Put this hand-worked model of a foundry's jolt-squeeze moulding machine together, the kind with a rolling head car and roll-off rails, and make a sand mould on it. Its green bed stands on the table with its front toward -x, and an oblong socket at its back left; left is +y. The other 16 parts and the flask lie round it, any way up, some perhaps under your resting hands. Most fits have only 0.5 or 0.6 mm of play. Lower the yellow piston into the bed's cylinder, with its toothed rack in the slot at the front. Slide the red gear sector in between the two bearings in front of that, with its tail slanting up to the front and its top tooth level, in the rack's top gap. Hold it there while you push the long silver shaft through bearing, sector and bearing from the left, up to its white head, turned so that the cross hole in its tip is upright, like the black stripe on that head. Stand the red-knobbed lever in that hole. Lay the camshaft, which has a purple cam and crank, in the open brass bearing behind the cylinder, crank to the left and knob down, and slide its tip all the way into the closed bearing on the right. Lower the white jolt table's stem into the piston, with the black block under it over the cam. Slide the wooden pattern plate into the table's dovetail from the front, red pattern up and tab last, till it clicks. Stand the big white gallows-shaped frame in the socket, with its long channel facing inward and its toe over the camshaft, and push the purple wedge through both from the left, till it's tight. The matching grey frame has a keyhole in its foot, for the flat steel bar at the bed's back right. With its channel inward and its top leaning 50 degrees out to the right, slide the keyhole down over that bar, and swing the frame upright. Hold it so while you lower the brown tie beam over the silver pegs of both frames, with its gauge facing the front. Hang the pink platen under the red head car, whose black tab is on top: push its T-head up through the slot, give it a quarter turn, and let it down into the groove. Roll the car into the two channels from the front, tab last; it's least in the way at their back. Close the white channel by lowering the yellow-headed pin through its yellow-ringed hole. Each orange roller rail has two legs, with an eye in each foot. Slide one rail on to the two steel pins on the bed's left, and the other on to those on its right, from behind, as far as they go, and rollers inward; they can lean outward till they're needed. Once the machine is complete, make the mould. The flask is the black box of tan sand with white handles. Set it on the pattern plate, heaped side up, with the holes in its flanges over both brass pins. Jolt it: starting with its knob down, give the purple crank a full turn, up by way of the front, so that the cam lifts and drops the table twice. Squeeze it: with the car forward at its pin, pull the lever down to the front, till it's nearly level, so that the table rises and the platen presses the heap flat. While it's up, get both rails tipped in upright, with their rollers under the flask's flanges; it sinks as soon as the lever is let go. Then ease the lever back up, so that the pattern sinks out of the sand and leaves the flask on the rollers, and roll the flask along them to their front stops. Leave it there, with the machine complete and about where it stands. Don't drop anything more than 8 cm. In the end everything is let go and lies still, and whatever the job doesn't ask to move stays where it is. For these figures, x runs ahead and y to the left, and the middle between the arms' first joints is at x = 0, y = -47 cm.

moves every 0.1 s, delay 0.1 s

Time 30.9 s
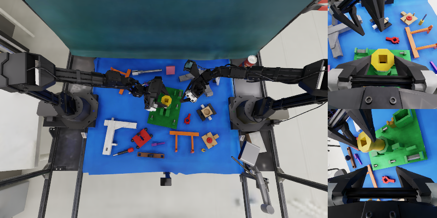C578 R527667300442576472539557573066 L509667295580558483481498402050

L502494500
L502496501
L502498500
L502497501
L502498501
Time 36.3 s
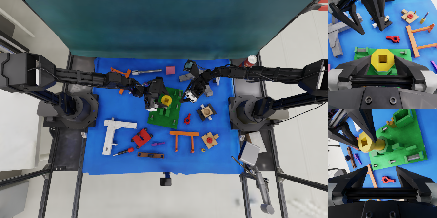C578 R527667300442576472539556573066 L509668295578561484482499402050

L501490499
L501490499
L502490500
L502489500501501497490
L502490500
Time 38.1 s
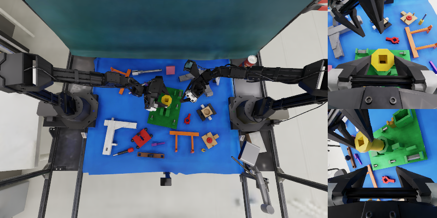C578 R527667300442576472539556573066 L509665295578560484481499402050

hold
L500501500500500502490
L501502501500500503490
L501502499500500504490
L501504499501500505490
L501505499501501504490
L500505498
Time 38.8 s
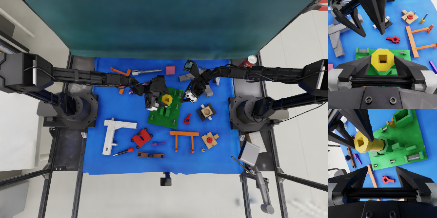C578 R527667300442576472539556573066 L510665296576563485481499402050

L500507499
L500509499
L500511499
L500511500
L499510499
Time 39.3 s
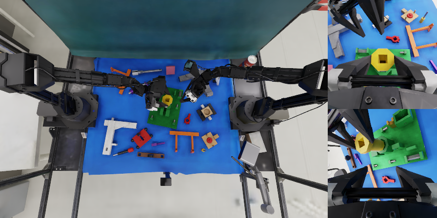C578 R527667300442576472539556573066 L510666295576563484480500402050

L498511499
L497510499
L497510499
L497510499
L497509499
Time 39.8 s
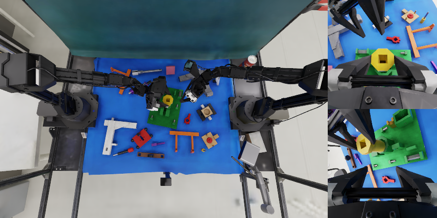C578 R527667300442576472539556573066 L511666295576563484480500402050

L496509499
L496509499
L496507500
L497506499
L497506500
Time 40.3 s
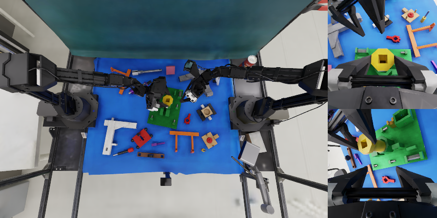C578 R527667300442576472539556573066 L510667295576563485481499402050

L497505499
L497505499
L497505499
L498504500
L498504499
L498504499
L498504500
L498504500
L498504500
L498504500
L498504500
L498504499
L498504500
L498504500
L498504500
L498503500
L498504500
L498501500
L498497500
L498495500
L499492500
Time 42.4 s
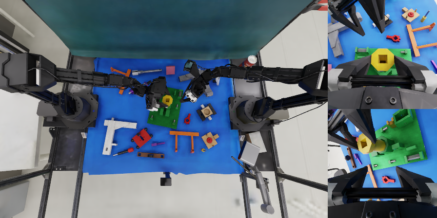C578 R527667300442576472539556573066 L510667295575564485481499402050

L500492500
L502490500
L502490499
L503490500
L503490500
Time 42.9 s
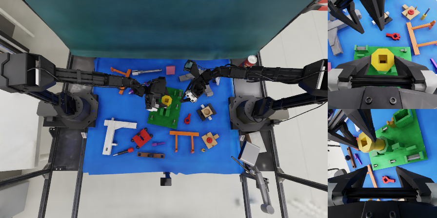C578 R527667300442576472539556573066 L509668295574565485481499402050

L503489500
L503491500
L503491500
L504492501
L504493502
L503496501
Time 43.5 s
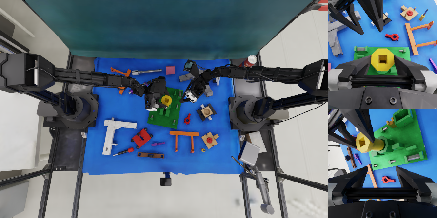C578 R527667300442576472539556573066 L509666295574565484480499402050

L501498501
L501498501
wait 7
L499501499
L498502498501500502490
L497503498
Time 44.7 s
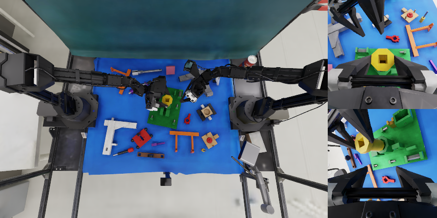C578 R527667300442576472539556573066 L510665295575564485481499402050

L499503497
L499504498
L500505500
L500506499
L499509499
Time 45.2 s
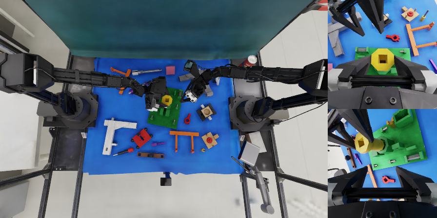C578 R527667300442576472539556573066 L510665295575565485481500402050

L498511499
L497514499
L496515499
L496515499
L496515499499500503490
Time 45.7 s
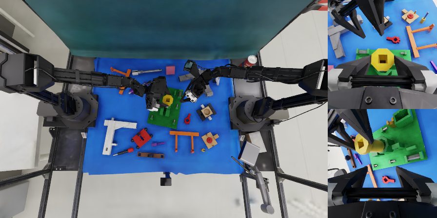C578 R527667300442576472539556573066 L510665295576563485481501402050

L495515499499500503490
L495515498500500503490
L494515499500500504490
L496511499
L498507499
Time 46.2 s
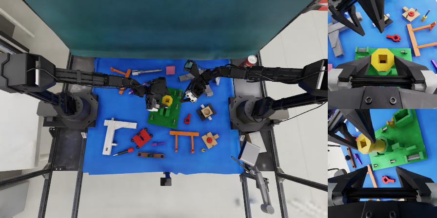C578 R527667300442576472539556573066 L510667295575564486481500402050

L498506498
L498506499
L498505499
L498505499
L498505499
L498504499
L498504498
L498504499
L499504500
L498505499
L499504499
L499504499
L499503499
L499504499
L499504499
L499501499
L499497499
L499495499
L499492499
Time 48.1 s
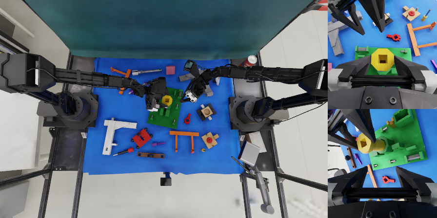C578 R527667300442576472539556573066 L509668295574565486482499402050

L501491500
L502490500
L501490499
L502490499
L502490499
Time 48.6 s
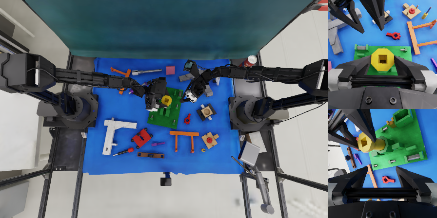C578 R527667300442576472539556573066 L509668295573567486482499402050

L502490499
L502491499
L502491499
L502493500
L503494501
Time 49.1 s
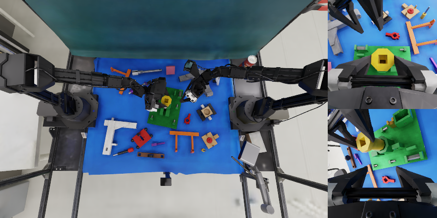C578 R527667300442576472539556573066 L509667295573567485480499402050

L503496501
L502496502
L502496502
L502497501
L501499502
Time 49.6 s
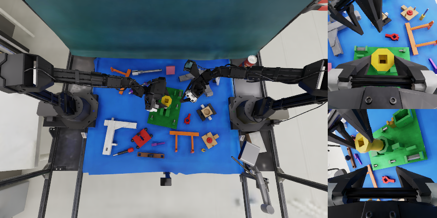C578 R527667300442576472539556573066 L509666294574566485480499402050

hold
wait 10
L499502501500500502490
L499503503500501503490
L500502503
L500502503
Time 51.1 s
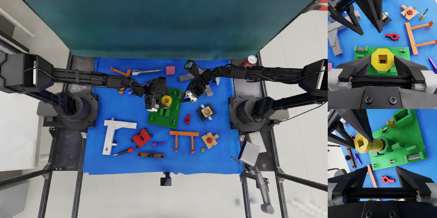C578 R527667300442576472539556573066 L509666294573567484480499402050

L501502503
L501502503
L500503503
L500503503
L500503503
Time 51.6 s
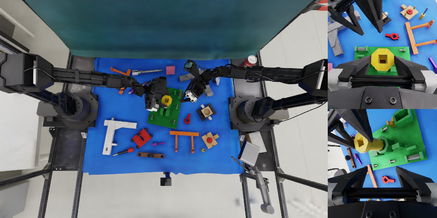C578 R527667300442576472539556573066 L509666295573567484479500402050

L501503501
L500503500
L500502499
hold
hold
hold
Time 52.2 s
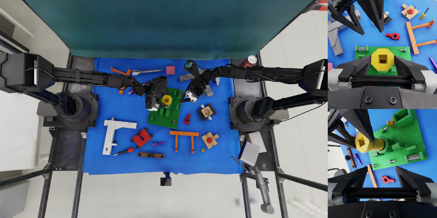C578 R527667300442576472539556573066 L509666295572567484480499402050

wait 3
L500500501501499501490
hold
hold
L500502499
L501503498
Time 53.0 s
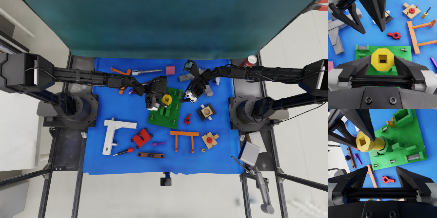C578 R527667300442576472539556573066 L509666296572568486481499402050

L500505498
L499506499
L499507499
L498508498
L498508498
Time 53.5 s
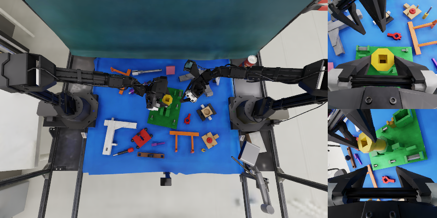C578 R527667300442576472539556573066 L510667296573567486481500402050

L497508498
L496507497
L496507497
L496507498
L496507498
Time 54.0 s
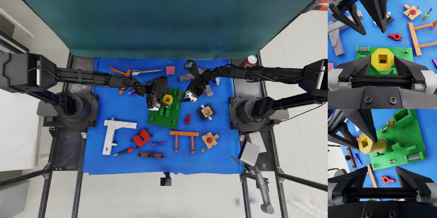C578 R527667300442576472539556573066 L510667296573567486481501402050

L496507498
L496506498
L496506497
L496507497
L496507498
L496506499
L496506499
L496506498
L497505498
L496506498
L497505498
L496506499
L497505499
L497505499
L497505499
L497505499
L497505499
L497505499
L497506499
L497502499
L497498498
L498494499
L498491499
L499493498
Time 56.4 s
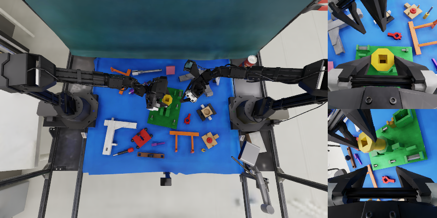C578 R527667300442576472539556573066 L509667296572568486482499402050

L501492500
L502493500
L502492499
L502492500
L502492499
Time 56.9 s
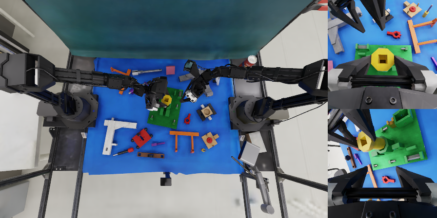C578 R527667300442576472539556573066 L509667296571569486481500402050

L503493500
L502493501
L503493500
L503493501
L503494501
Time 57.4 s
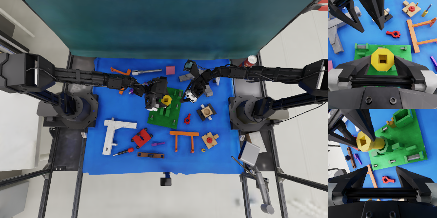C578 R527667300442576472539556573066 L509667296571569486481499402050

L502495501
L501498501
L501498501
hold
hold
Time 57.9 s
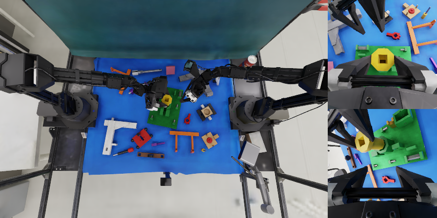C578 R527667300442576472539556573066 L509666296572568486481499402050

hold
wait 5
L499502499
L499503499500500499490
L499504498
L498506498
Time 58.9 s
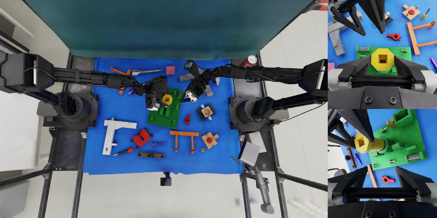C578 R527667300442576472539556573066 L510665296573567486480501402050

L496508498
L496508498
L495509498
L495509498
L495509497
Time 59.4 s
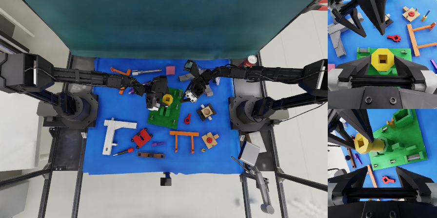C578 R527667300442576472539556573066 L510665296574566486481500402050

L497506498
L498505499
L499504499
L500502499
L500502500
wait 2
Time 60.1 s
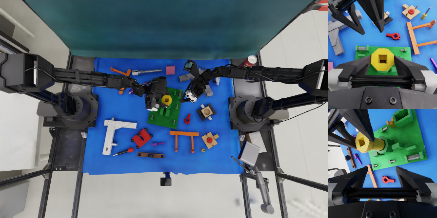C578 R527667300442576472539556573066 L509666295573567486481500402050

hold
hold
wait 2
L500501500
hold
L499502500
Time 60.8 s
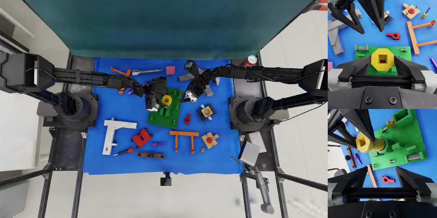C578 R527667300442576472539556573066 L509667295573567486481499402050

L499503500
L499503500
L498504501
L498504501
L499504500
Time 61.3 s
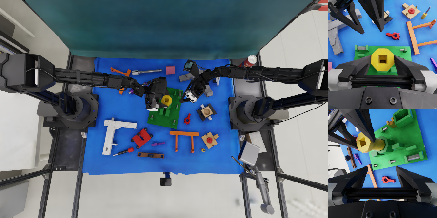C578 R527667300442576472539556573066 L509667295573567485481499402050

L499504500
L499504500
L499503500
L499503500
hold
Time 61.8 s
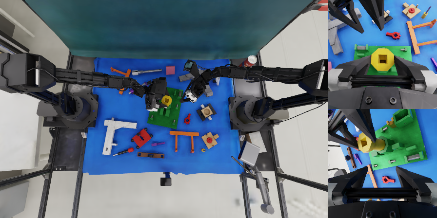C578 R527667300442576472539556573066 L509668295573567486481499402050

hold
L499502500
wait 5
L500503501
L500505500499501501490
L500507500
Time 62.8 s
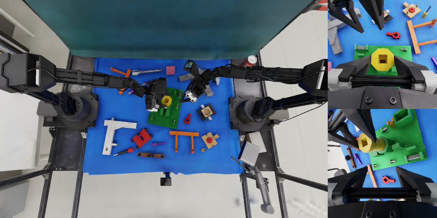C578 R527667300442576472539556573066 L509669295573567486480500402050

L500507501
L500510500
L499511501
L500512500
L500513501
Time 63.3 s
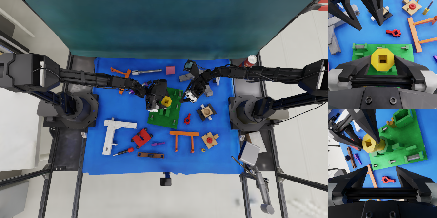C578 R527667300442576472539556573066 L509672295572568485479500402050

L500513500
L500513501
L501511501
L500510501499499499490
L500508501
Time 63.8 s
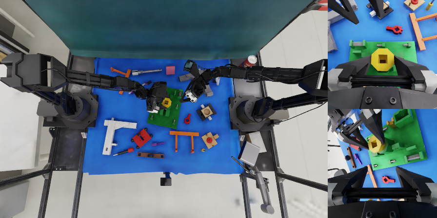C578 R527667300442576472539556573066 L509678295572568485479500402050

L500507501
L500507501
L500507501
L501504500
L500503500
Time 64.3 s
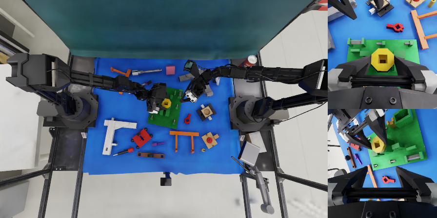C578 R527667300442576472539556573066 L509682295572567485480500402050

hold
hold
hold
hold
hold
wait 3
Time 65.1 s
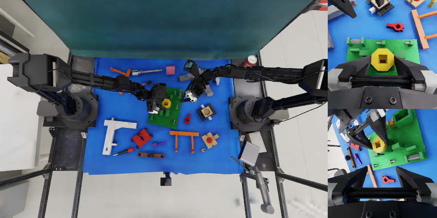C578 R527667300442576472539556573066 L509682295572567485480500402050

hold
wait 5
L501500500500500500514
L501500500500500500508
L500501500500500500506
hold
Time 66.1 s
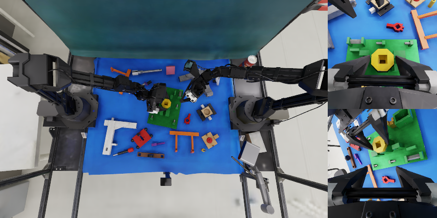C578 R527667300442576472539556573066 L509682295572567485480499402058

hold
hold
hold
hold
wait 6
R503505498494505495461 L494493501
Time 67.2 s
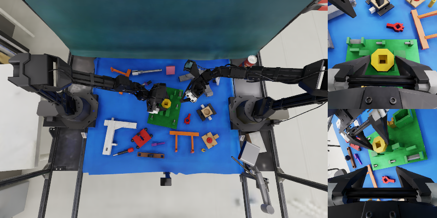C578 R527667300442576472539556573066 L509683295572567485480499402058

R505511495489510491461 L487487502
R509519491482517484474 L482471506501499497500
R513525489478523478493 L480459508502498495500
R517529486477526474500 L489444514506493488500
R519530484477527472500 L497433518509489483500
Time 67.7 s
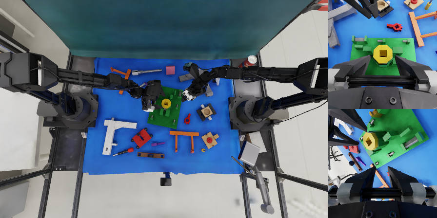C578 R530674297452581466572558539027 L503671297576564488483503402058

R520530483478528471500 L495428520510485482500
R522528484479529470500 L490427518510484482500
R523527485481528470500 L479431516509483485500
R523526485483527470500 L470435515507482488500
R521522486487522474500 L464448511503484493500
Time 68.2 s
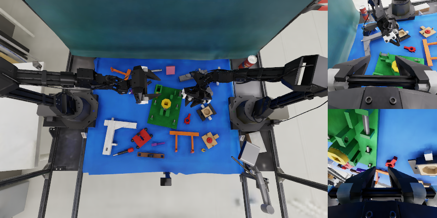C578 R539686292472585457596522481027 L497640307589542518510521403058

R514513490493511484500 L470470504498489498500
R513511492495510487500 L463476501494489500500
R511509492496509488500 L453481491492493503500
R511509493496508489500 L445483483491496505500
R509506494497503493500 L444493470487503508500
